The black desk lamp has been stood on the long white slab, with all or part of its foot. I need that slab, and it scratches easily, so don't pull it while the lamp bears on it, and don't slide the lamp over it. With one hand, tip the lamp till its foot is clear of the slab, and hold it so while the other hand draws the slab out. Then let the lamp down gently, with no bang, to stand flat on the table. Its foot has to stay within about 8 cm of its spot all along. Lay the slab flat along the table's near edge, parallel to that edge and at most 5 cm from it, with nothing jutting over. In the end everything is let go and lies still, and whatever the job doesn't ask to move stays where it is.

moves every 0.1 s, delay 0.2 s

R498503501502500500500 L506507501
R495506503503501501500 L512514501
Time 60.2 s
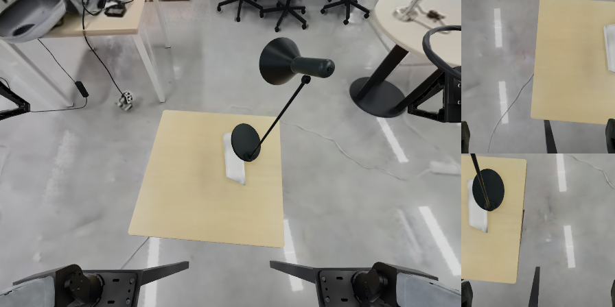C563 R586564302497588547600502502098 L409561300497587549600502501098

R490511505507502502500 L523525502
R485512505511502502500 L530529501503498500500
R481517504513503504495 L537537499503496500500
R480519505513505505495 L540544500503494500500
R479523506513506505494 L542549501502492500500
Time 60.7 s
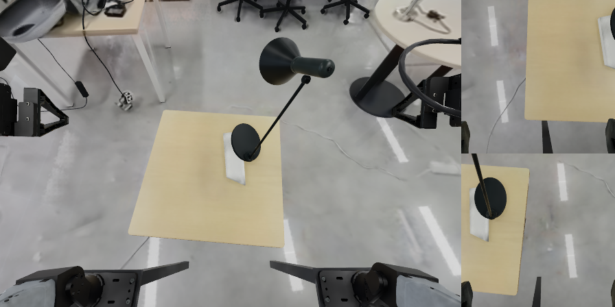C563 R581571305496581558600503503095 L422577303500588548600502495098

R479524507513506506500 L541550501502491499500
R481525506512507506495 L539550502502490499500
R482524506512507506500 L539549503503490499500
R482524506513507506495 L540551504502490500500
R483525506513507506500 L540555504501491500500
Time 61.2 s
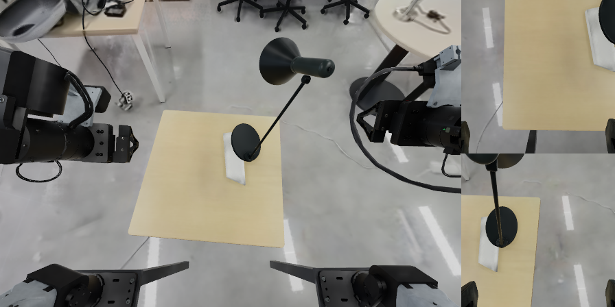C563 R573581309494569572600508501089 L441597303501587550600501495098

R483525506513508505500 L539556505501491501500
R484525507512508505500 L539555505501491500500
R485525507512508505494 L540555505502492500500
R487525507513508505494 L540554505502492500500
R487526507513508505494 L540554505502493501500
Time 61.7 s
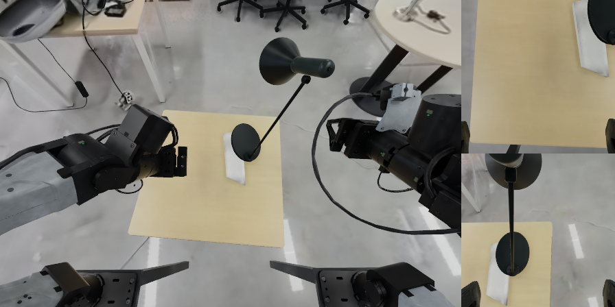C563 R562592314493549587599514500083 L464625306500587550600501498098

R487529507511508505500 L541555505502493501500
R487531506510508504500 L544552508503493500500
R487531506510508504500 L549547513504493498500
R487532506510508504494 L553544516506494497500
R488533506510508503494 L553545516506494497500
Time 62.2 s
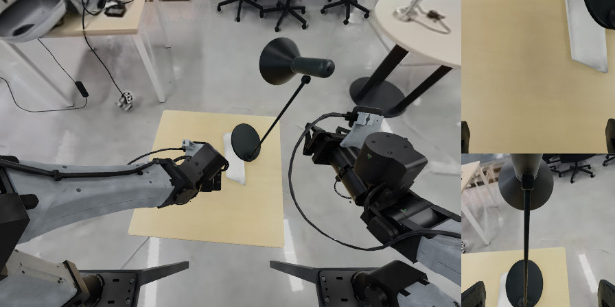C563 R554601318494530595598520500079 L480649305496588547600505500098

R489533511509508503495 L552547515505495497500
R490533515508507502500 L552548515505495497500
R494527523504506501495 L545552522505495497500
R495519531503504500500 L538555527505496497500
R495501537505503502495 L523552532505496498500
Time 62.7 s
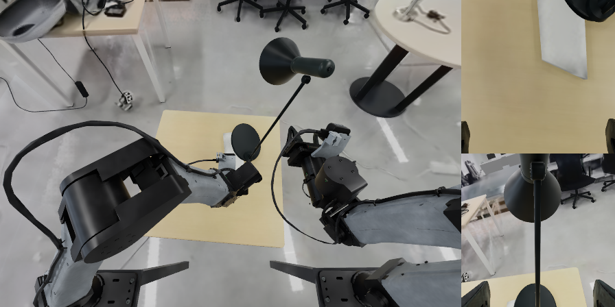C563 R548616325499516599597524497070 L501676309495587548600504503098

R498496537504502502500 L512548534504497498500
R499495530503500501495 L505537533504498499500
R498496526 L501529534504498499500
R497498520 L501519527503499499500
R497498517 L503513521
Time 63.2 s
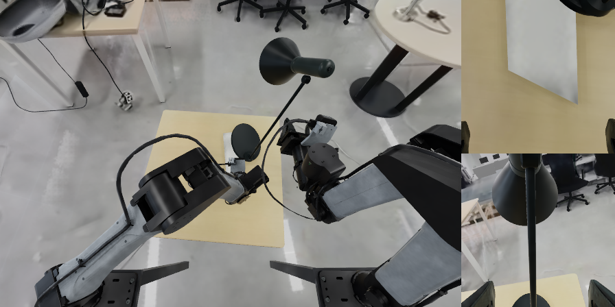C563 R548617335502513599597525494065 L505695318495587550600503505098

R497497512 L504506515
R497497509 L504502513
R498496508 L503500511
R498496507 L503500510
R498496507 L502500510
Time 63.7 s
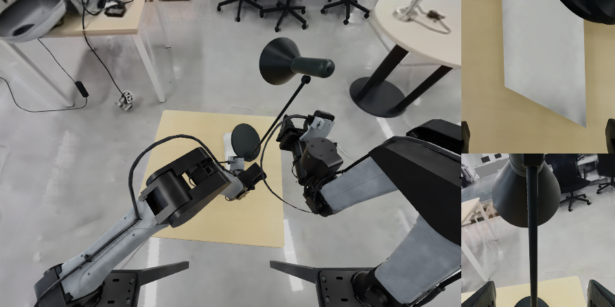C563 R548617337501513599597525495065 L505698320495586550600503505098

R498497505 L502500510
R499498503 L501501508
R500499502 L501501504
hold
hold
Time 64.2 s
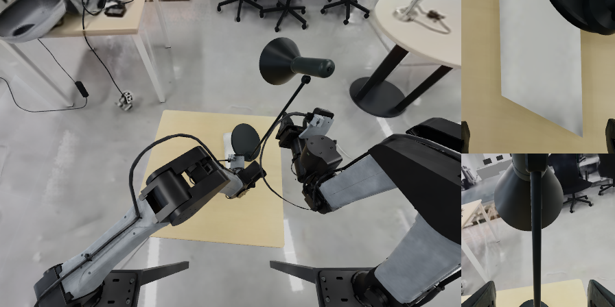C563 R548616339501512599597525496065 L506698322496586551600501505098

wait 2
R499500508500500500491 L501505505
R499500517500500501491 L501510510
R498501526500500501487 L499517514
R498501530500500501491 L496520514
R498501521501499501495 L496515509
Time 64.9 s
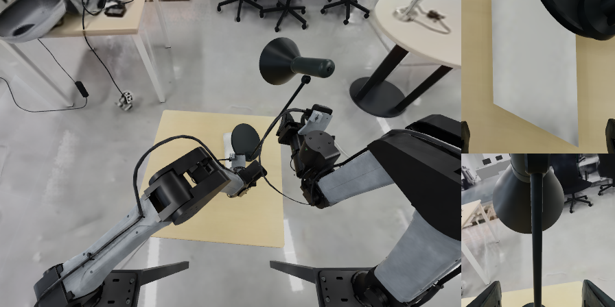C563 R548616344502512599597525495053 L507700325497585552600500505098

R499500519501499501490 L497513506
R499502518500499500491 L500511506
R498501520500499500495 L500511506
R498500512 L497509503
R498501509500499500492 L496509502
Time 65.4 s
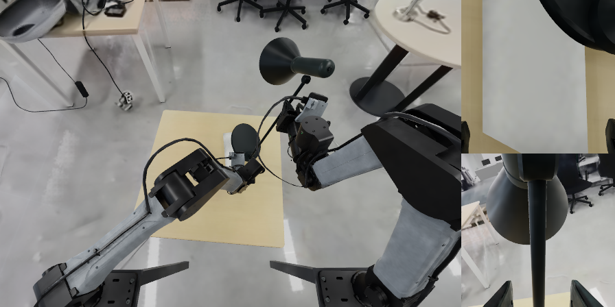C563 R547617354502512599596526495040 L507706330497585553600500505098

R499501509500500500492 L497509503
R500502510 L498509504
R500501509 L497509503
R500501507500500500492 L497509502
R500501506500500500492 L497509502
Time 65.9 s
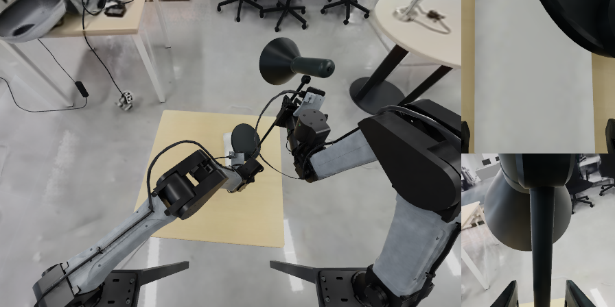C563 R547617358502512599596526495032 L506710332497585553600501505098

R500501505 L498509502
R500501504 L497507501
R499501502 L498504500
L498502499
hold
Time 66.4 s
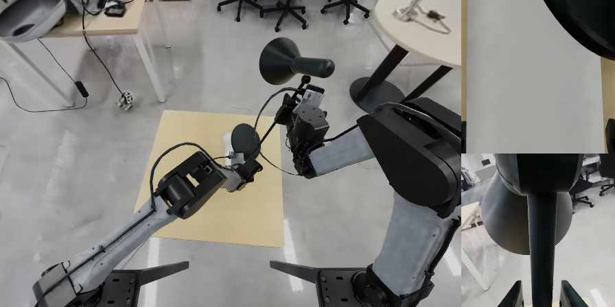C563 R547618360502512599596526495027 L506712333496585553600501505098

L498501498
L498501498
L498501499
hold
hold
hold
